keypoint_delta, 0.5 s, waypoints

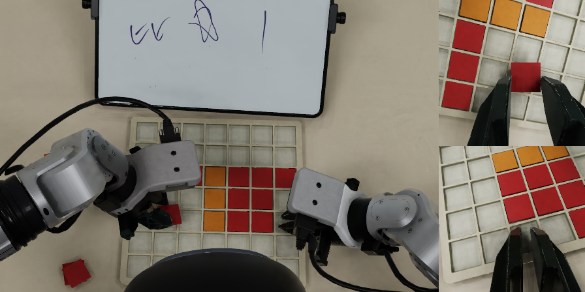R 97 850 261, -69 70 19, 26 -1 97, 8. L -51 828 266, 44 90 -2, 20 -12 -97, 24. Camera 864, 2 92 39, 100 -2 0

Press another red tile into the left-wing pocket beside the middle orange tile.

R500502499503502501501503492 L521503530482505492497503471
